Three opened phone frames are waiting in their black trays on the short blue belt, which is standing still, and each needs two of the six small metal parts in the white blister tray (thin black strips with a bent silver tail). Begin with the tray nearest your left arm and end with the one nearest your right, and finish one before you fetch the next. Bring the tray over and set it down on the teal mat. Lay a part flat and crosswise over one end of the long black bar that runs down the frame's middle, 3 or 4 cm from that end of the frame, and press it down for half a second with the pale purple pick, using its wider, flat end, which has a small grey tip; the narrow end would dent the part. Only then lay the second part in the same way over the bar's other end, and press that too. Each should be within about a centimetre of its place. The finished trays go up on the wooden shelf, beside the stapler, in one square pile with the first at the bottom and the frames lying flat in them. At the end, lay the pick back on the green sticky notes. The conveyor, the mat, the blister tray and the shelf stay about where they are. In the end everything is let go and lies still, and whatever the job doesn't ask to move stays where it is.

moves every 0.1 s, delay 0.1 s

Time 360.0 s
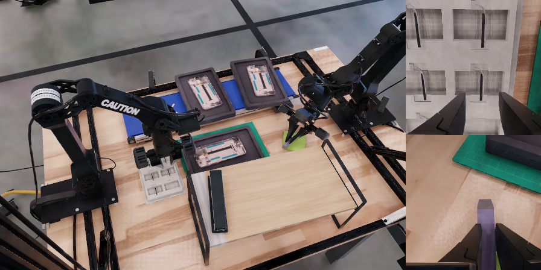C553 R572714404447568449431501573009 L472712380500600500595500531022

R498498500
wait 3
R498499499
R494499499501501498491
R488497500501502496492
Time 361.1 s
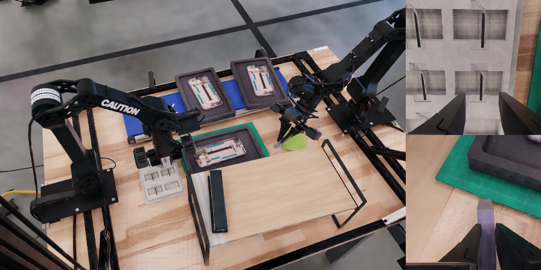C553 R563711403451574454435504576009 L472712380500600500595500531022

R470494498505507489491
R468493497505507489492
R468493498506508489491
R469494498506508488491
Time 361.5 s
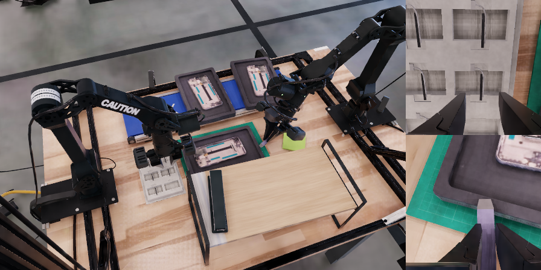C553 R551709402458583464444508582009 L472712380500600500595500531022

R472494498506508489492
R474495498507508489491
R475495498508508490492
R478496499508507491491
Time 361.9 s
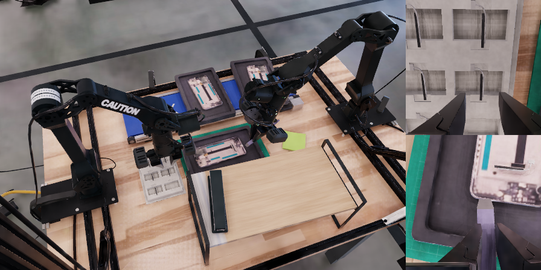C553 R539707401469592476454508589009 L472712380500600500595500531022

R482497499507506492492
R485498499506505493492
R488498500505505494492
R491498500505504495492
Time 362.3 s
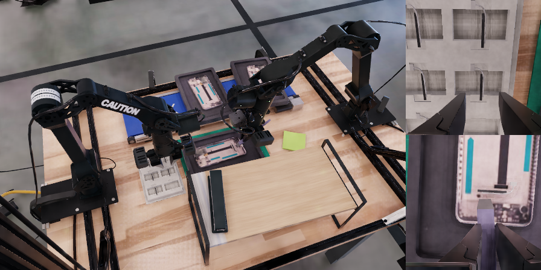C553 R532706401477597487462504592009 L472712380500600500595500531022

R494499501504503496491
R496499500502501498492
hold
hold
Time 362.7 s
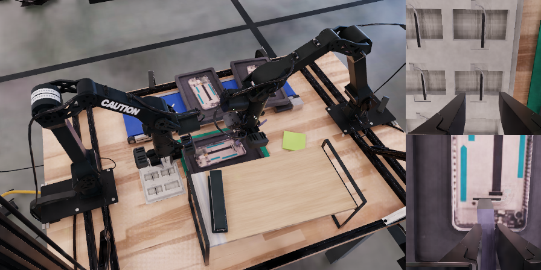C553 R530705400481598492465501593009 L472712380500600500595500531022

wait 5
R500503500
R500504502500501500492
R499505502501501501492
R499503501
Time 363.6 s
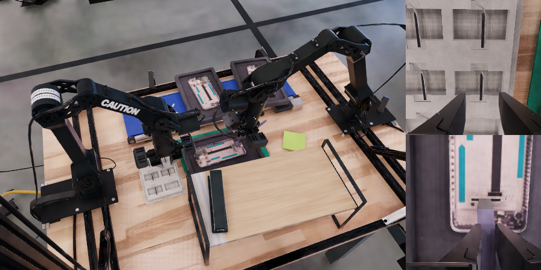C553 R530706401481598492465501594009 L472712380500600500595500531022

R500503500
R499503501
R499503502
R499504501500500501492
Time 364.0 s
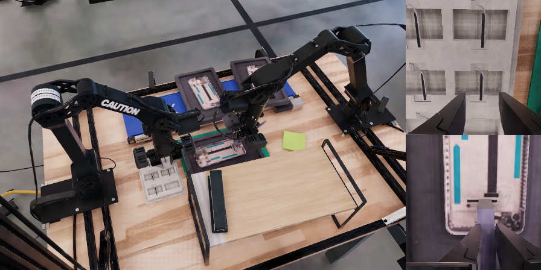C553 R530708401480598493466500594009 L472712380500600500595500531022

R499503500
R499503501
R500503500
R501504500
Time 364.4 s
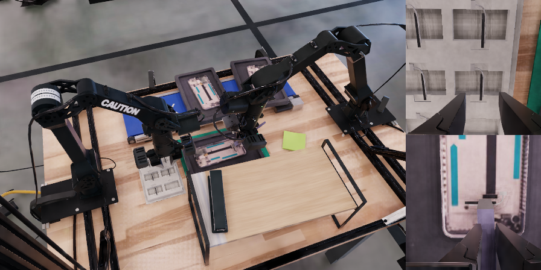C553 R529709402480598493466499594009 L472712380500600500595500531022

R501504500
R501505500
R499504500
R500503500
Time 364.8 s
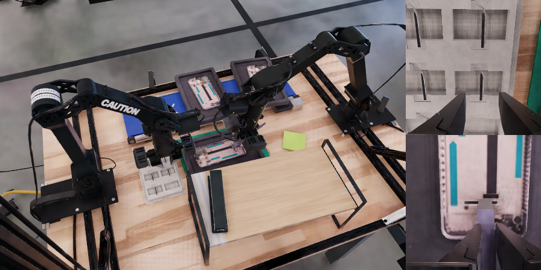C553 R530710402480598493466499594009 L472712380500600500595500531022

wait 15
R500496500
R500492500
R499487500
R500484500
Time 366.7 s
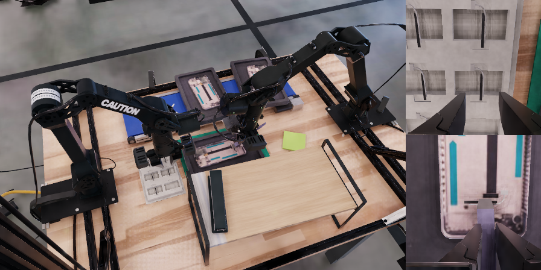C553 R530710402480598493466499594009 L472712380500600500595500531023

R500487500
R500493500
R499497499
R499498500
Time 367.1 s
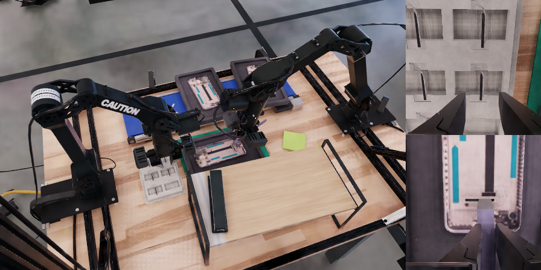C553 R529706402480598493466499594009 L472712380500600500595500531023

R499498500
hold
R499497500
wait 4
R507497514500504499492
R525493543501511496492
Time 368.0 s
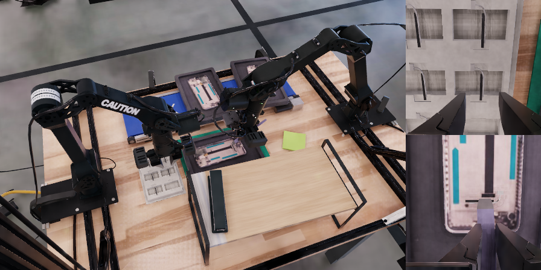C553 R530705402480598493466499594009 L472712380500600500595500531023

R540490564501517494492
R538492553501515494492
R520497525501507497492
R505500504
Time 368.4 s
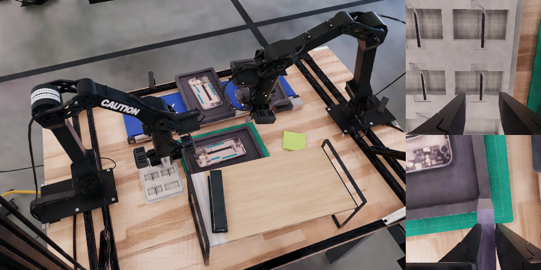C553 R542701422485599498484499599009 L472712380500600500595500531023

hold
hold
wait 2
L500504500
L500509500
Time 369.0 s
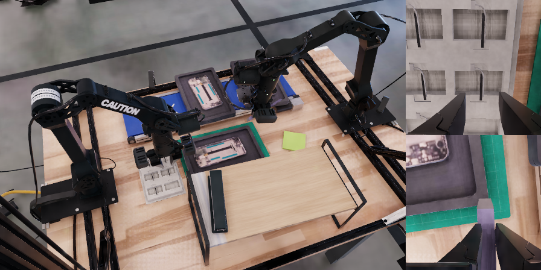C553 R542701422485599499484499599009 L472712380500600500595500531023

L500511500
L500511500
L500507500
L500506500
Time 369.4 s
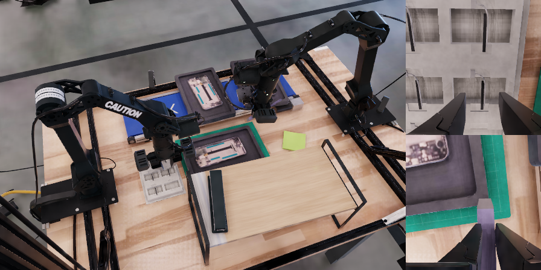C553 R542701422485599499484499599009 L472716380500600500595500531023

L501507500
L500507500
L500506500
L499505500
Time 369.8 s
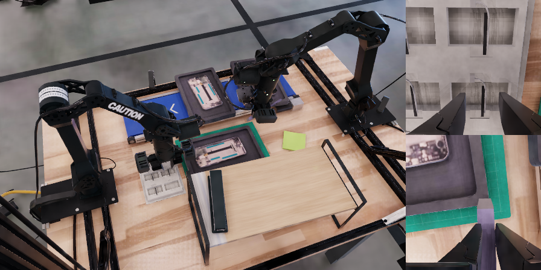C553 R542701422485599499484499599009 L473719380500600500595500531023

L499504500
L499503500
hold
hold
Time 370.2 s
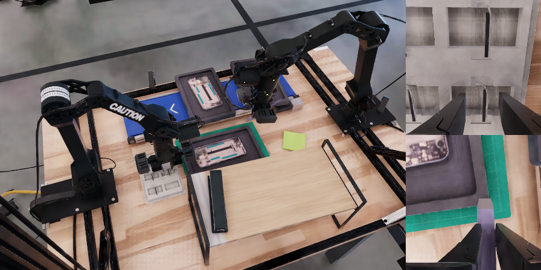C553 R542701422485599499484499599009 L472720380500600500595500531023

L500501500500500501477
L500501500500500501477
L500500500500500500489
L500500500500500500491
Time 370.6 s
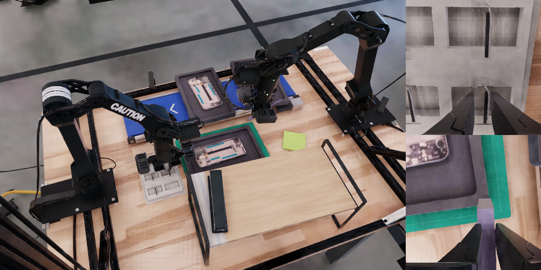C553 R542701422485599499484499599009 L472720380500600500595500531010

L500500500500500500491
L501500500500500500491
L500496500
L500492500
L501488500
L500486500
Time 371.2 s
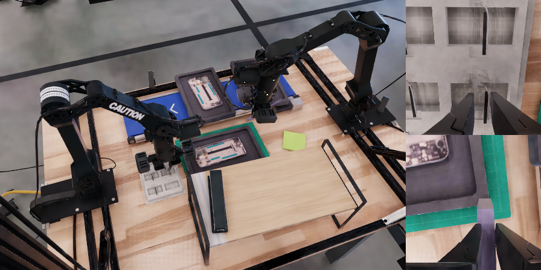C553 R542701422485599499484499599009 L472718380500600500595500531010

L500486500
L500493500
L501498500
hold
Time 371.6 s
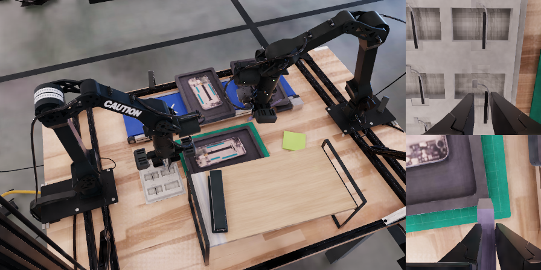C553 R542701422485599499484499599009 L472714380499600500595501530010

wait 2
L503499502
L513495506
L526491511
L537489516
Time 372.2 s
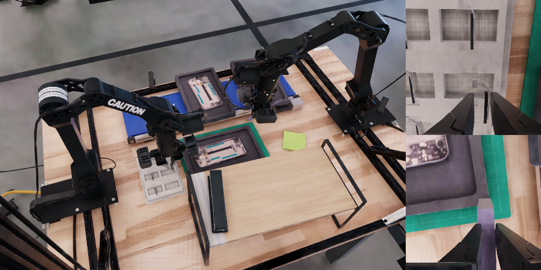C553 R542701422485599499484499599009 L476713382499600500595501531010

L543489519500499499490
L545491520
L543493519
L537496518500499500490
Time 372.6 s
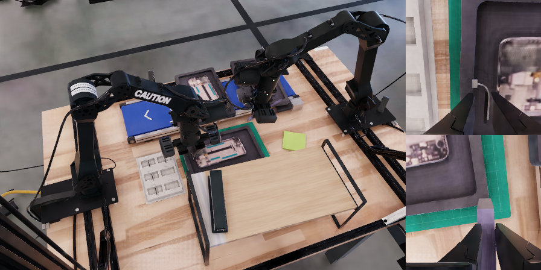C553 R542701422485599499484499599009 L493710389500600500595500532010

L529498515
L518499509
L507500503
hold
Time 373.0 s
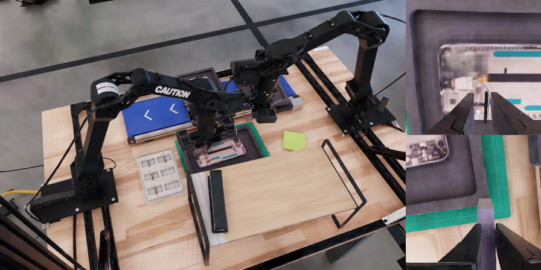C553 R542701422485599499484499599009 L503709394500600500595500533010

hold
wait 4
L499505500
L501509500
L501511500
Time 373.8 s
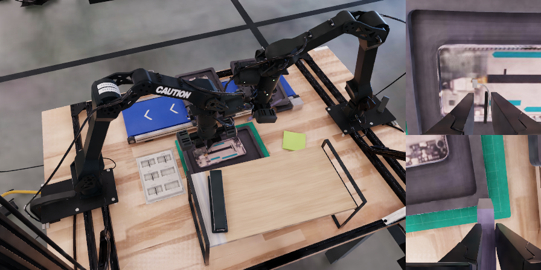C553 R542701422485599499484499599009 L503711394500600500595500533010

L501510501
L501507501
L500505500
L500504499
